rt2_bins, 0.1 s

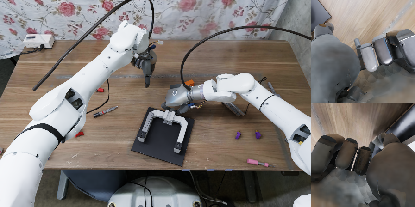R 542 -76 31, 21 1 -98, -51 -85 -12, 13, tips -47 -142 236, -47 -164 236, -18 -133 139, 0 -134 138, 15 -145 126. L 632 37 119, -41 27 -87, 90 0 -43, 56, tips -68 131 222, -70 199 222, -27 150 121, -12 153 121, 8 162 108. Camera 32 1 866, 55 -1 -84, -1 -100 0

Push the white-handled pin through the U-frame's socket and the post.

0 128 128 128 128 128 128 255 128 128 128 128 128 128 128 128 128 128 128 128 128 128 128 128 128 128 128 128 128 97 128 128 128 128 128 128 128 128 128 128 128 128 128 128 128
